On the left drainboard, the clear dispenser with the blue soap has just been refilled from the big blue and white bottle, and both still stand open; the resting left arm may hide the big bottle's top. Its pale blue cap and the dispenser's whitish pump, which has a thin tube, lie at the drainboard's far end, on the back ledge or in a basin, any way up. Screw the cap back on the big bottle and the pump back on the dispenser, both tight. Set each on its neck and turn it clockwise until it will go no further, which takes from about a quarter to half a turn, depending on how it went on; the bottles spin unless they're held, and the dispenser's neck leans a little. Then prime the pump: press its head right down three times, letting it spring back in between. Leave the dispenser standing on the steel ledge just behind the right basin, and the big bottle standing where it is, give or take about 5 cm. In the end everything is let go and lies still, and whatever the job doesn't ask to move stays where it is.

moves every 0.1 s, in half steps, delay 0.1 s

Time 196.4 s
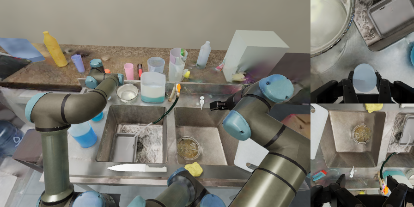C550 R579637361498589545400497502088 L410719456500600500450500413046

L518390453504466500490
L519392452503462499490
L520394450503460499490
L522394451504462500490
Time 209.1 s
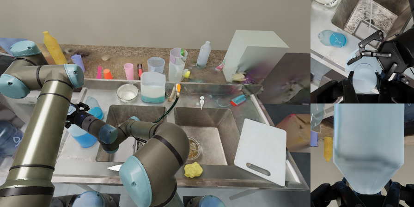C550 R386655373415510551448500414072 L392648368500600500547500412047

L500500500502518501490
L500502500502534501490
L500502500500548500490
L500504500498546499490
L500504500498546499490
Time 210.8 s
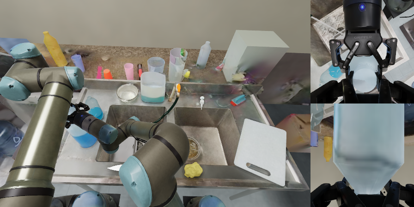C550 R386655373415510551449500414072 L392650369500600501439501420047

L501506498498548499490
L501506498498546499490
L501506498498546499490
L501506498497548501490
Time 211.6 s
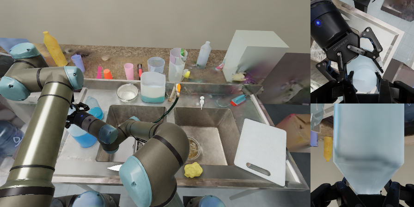C550 R386655373415510551449500414072 L392650369500600501404501472046

L499506497497548501490
L499506497497548501490
L499506497497546501490
L500500500500500500490
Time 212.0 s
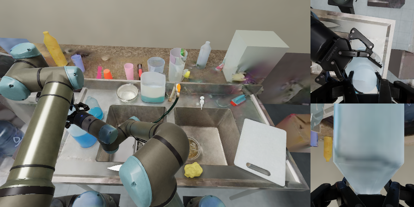C550 R386655373415510551449500414072 L392650369500600501400500498047

L500500500500500500490
L500498500
L500498500500514500490
hold
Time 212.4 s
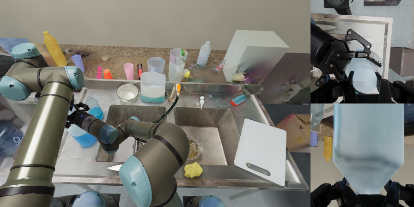C550 R386655373415510551449500414072 L392650369500600501400500498046

L500498500500516500490
L500500500500534500490
L500502500500546500490
L500500500500500500490
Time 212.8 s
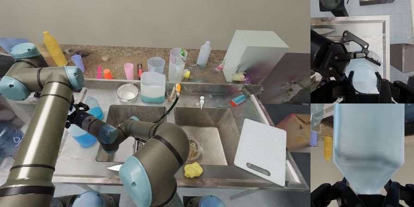C550 R386654373415510551449500414071 L392650369500600501401500516047

L500500500500500500490
hold
L500500500500514500490
hold
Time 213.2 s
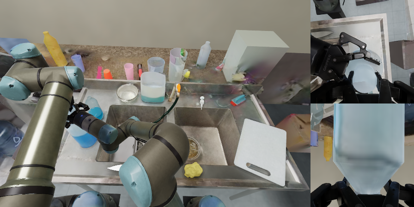C550 R386654373415510551449500414070 L392650369500600501401500515047

hold
L500500500500500500540
L500498500500500500540
L500498500500500500540
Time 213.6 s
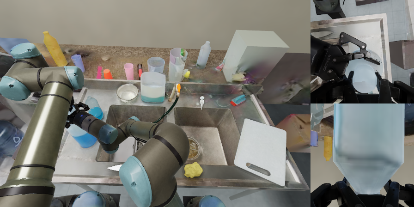C550 R386654373415510551449500414070 L392650369500600501401500515059

L500496500500500500534
L500458500500500500522
L500422500500500500508
L499396502
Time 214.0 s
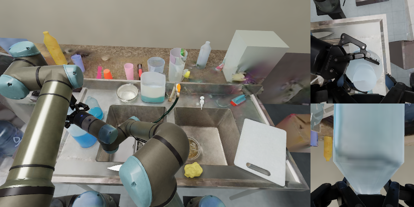C550 R386654373415510551449500414070 L392644368500600501401500515087

L499400502
L499436502
L500472500
hold
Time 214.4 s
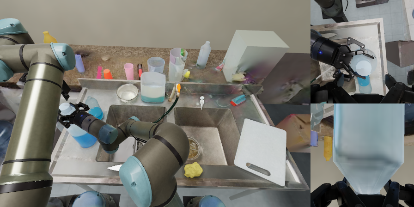C550 R386654373415510551449500414070 L392631369500600501401500515087

hold
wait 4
R502502501498500499517
R502502501498500499517
R534478481498500499517
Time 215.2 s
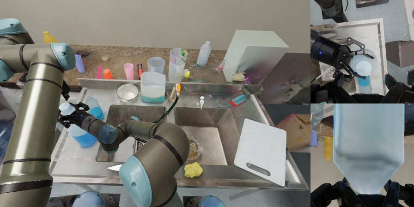C550 R387655372415511551449499414080 L392631368500600501401500515087

R564452460500500500514
R589430446
R588430447
R556456467
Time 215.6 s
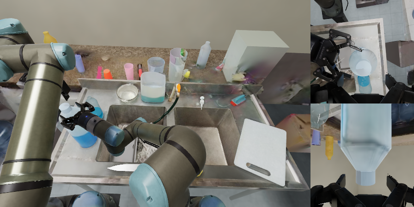C550 R399645365415511551448499414087 L392631368500600501401500515087

R525480485
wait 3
L499498511
L499492538497502501500
L500486578495504502500
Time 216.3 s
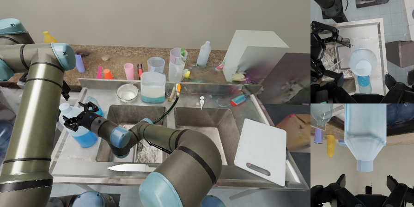C550 R402643363415510551449499414087 L392631370500600500401500515087

L501482616493508501500
L503490644492510503500
L508500662490510502500
L512516666489510504500
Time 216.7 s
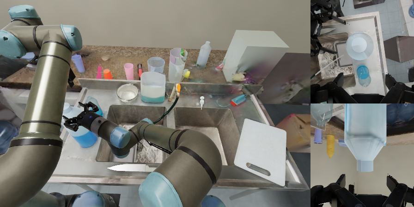C550 R402643363415510551449500414087 L393629394498600495402499520087

L516528664489510504500
L518540649491510505500
L518544627492510503500
L515542596493508501500
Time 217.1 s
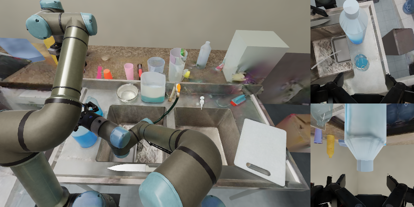C550 R402643363415510551449500414087 L396636422496599489404499526087

L510528561496506500500
L507514528
L502502505
hold
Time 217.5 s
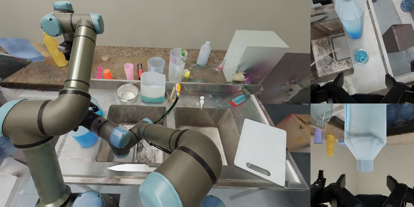C550 R402643363415510551448500414087 L397639429495599487404500529087

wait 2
R506500510501502498500
R530506539499506493500
R566516579496514485500
R606528616494520477500
R643536639490524471500
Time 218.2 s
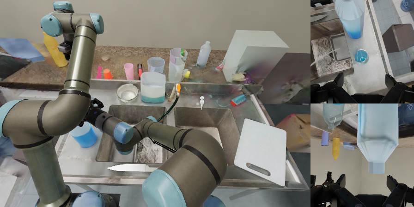C550 R416646378421520558441503419087 L397639429495599487404499529087

R682544651485528466500
R719550649482530464500
R747558636476532466500
R768562611473532469500
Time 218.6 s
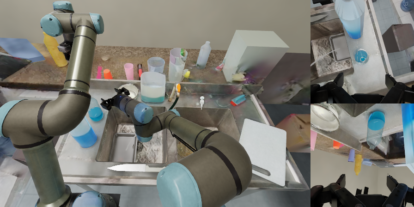C550 R456655404440543567428508431087 L397639429495599487404499529087

R781566582469532472500
R780566546467530477500
R769566514464528482500
R749562484465526490500
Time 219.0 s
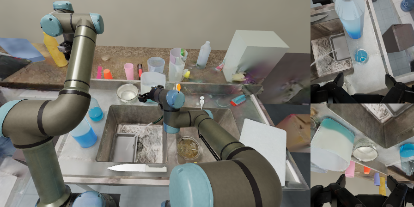C550 R506667412461565565417506444087 L397639429495599487404499529087

R721556463468524493500
R688550447470522497500
R652542443475518501500
R618534446480514504500
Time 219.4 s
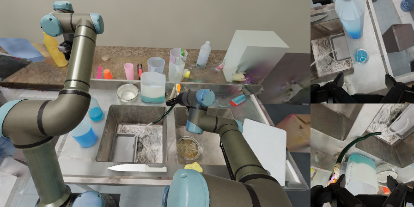C550 R537675404470576558411499454087 L397639429495599487404499529087

R584526456487510505500
R549516473490508502500
R520508487495504502500
R504502497
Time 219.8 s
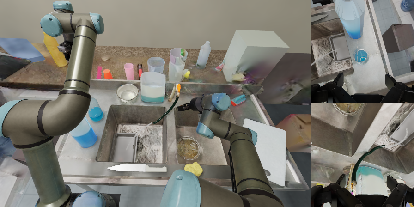C550 R548679398471579554409494459087 L397639429495599487404499529087

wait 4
R505500504
R514502516496504500500
R530502535488508501500
R546506556481512502500
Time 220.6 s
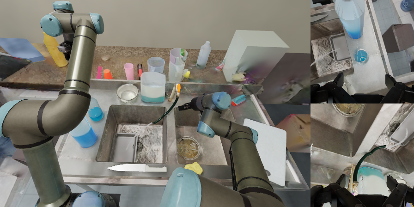C550 R550678401472580553408493461087 L397639429495599487404499529087

R559510571474516503500
R570516583470520503500
R580524592466522501500
R585534599464524500500
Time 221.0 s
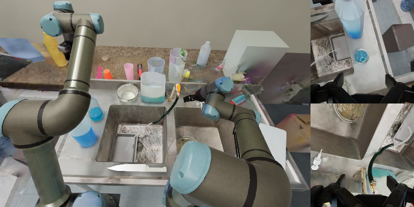C550 R563681416476588541404486474087 L397639429495599487404499529087

R589546601462524499500
R589556601461526499500
R589566597460526496500
R585574590459526493500
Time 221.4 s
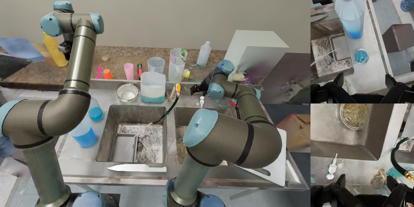C550 R581691436483597519401483496087 L397639429495599487404499529087

R583582581459524493500
R576586573461524492500
R569588560464522491500
R560586550468518489500
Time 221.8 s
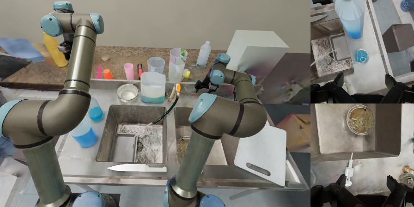C550 R593704448488599500401489512087 L397639429495599487404499529087

R553582537469516490500
R541574529474514489500
R532562520479512492500
R522548513485506495500
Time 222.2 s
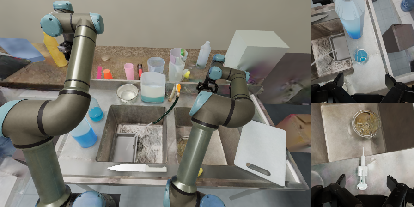C550 R602719454494598483403498523087 L397639429495599487404499529087

R515530505490504497500
R506514501
R500506500
hold
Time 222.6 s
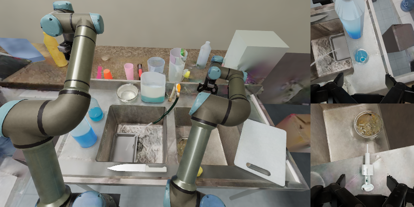C550 R603721454495598480403500524087 L397639429495599487404499529087

hold
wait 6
R495526496
R487572485
R484592479
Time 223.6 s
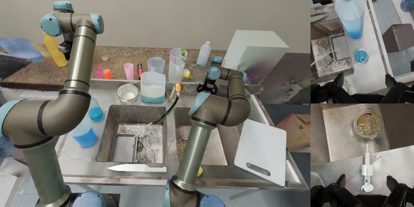C550 R602726454495598480403500524087 L397639429495599487404499529087

R488562483
R496518494
hold
hold
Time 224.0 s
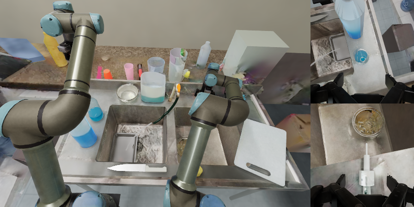C550 R601734452495598479403500524087 L397639429495599487404499529087

hold
R498500499500500500460
R500500500500500500460
R500500500500500500460
R500498500500500500460
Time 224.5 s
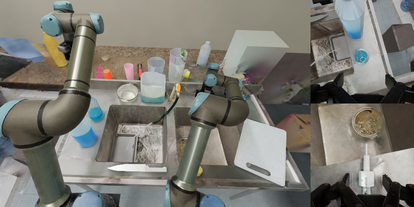C550 R601734452495598479403500524058 L397639429495599487404499529087

R500498500500500500460
R500498500500500500460
R501498503500500500467
R501498503500500500469
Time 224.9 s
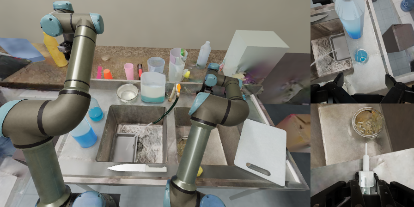C550 R601734452495598479403500524031 L397639429495599487404499529087

R500500500500500500469
R499504497500500500469
R499504497
hold
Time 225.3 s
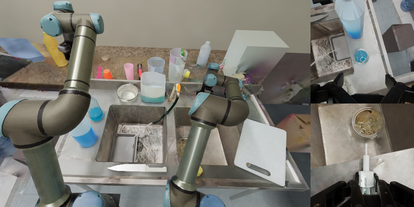C550 R601734452495598479403500524031 L397639429495599487404499529087

hold
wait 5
R497454496
R493408492503498499490
R473384469507494499490
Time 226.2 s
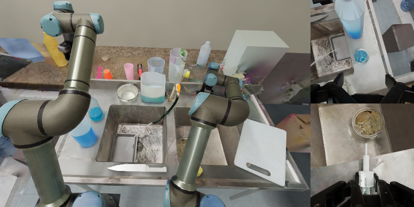C550 R600724450495598480403500524031 L397639429495599487404499529087

R454396449511492496490
R439410433512490497490
R439412433515488496490
R439414430515488496490
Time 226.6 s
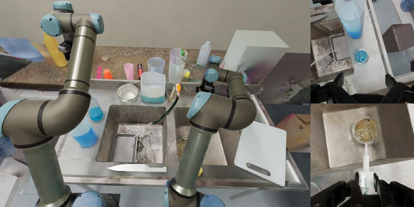C550 R590707439498599488402500517031 L397639429495599487404499529087

R437414429515488496490
R438412432512488497490
R438414432512488497490
R438414432513488495490
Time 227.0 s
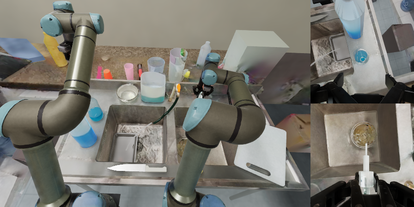C550 R579691426501600497401501510031 L397639429495599487404499529087

R436414431515488496490
R439412430515488496490
R439414430514488498490
R437414429512488497490
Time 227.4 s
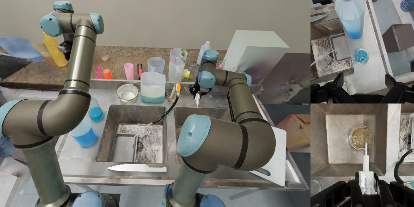C550 R568675413503600506400503503031 L397639429495599487404499529087

R436414431513488495490
R437414429513490495490
R439414430515488496490
R462446455509492500490
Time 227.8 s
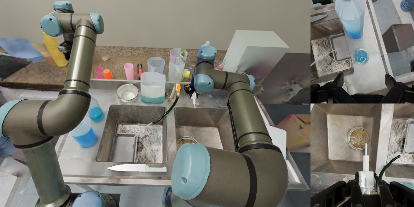C550 R557659401505599516400506496031 L397639429495599487404499529087

R483478480
hold
hold
hold
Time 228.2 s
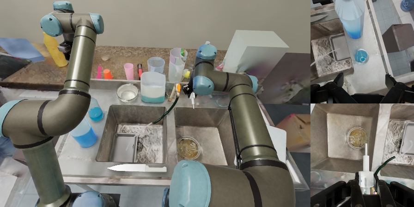C550 R555658400504599516400505495031 L397639429495599487404499529087

R496502507
R484502523504498500490
R466502550511496501490
R445502576519492503490
R423502598522490504490
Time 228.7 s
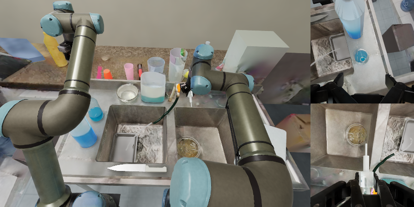C550 R549658409503597524400505492031 L397639429495599487404499529087

R398502613527486504490
R375502624532484507490
R352504626535480510490
R327502622538478514490
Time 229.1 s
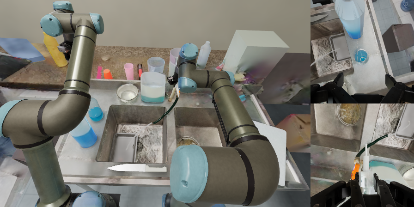C550 R529659428496592540401503484031 L397639429495599487404499529087

R303502615538476514490
R283502599539476517490
R267504580539474521490
R256504557537472525490
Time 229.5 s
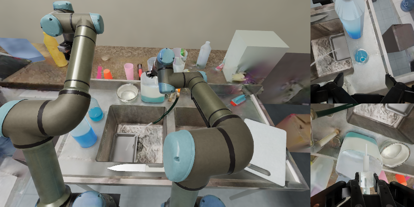C550 R486659448477576561406498467031 L397639429495599487404499529087

R251506532537470525490
R252506506534470526490
R256510481533470527490
R270510461529470527490
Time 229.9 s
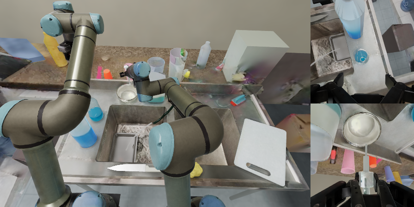C550 R446660450456558568413493451031 L397639429495599487404499529087

R286512442527472527490
R309512431523474525490
R333514423521476521490
R363512426515478519490
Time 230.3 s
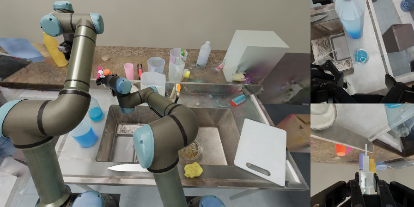C550 R407663437435537566426489434031 L397639429495599487404499529087

R390510433513482515490
R421508448509486513490
R452506466507492508490
R478502485
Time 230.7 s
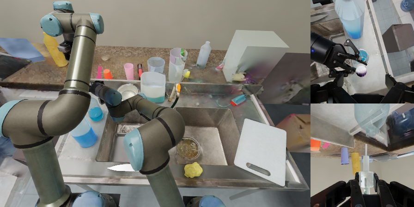C550 R394665428428529563432488428031 L397639429495599487404499529087

R493500496
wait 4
R500508500
R500516500
R501522498
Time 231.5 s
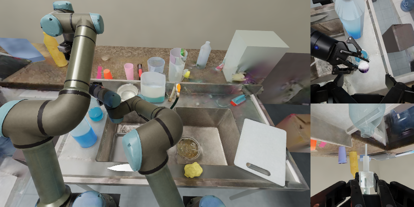C550 R393665428427528563432488427031 L397639429495599487404499529087

R501516498
R499516497
R499518497
R499524497
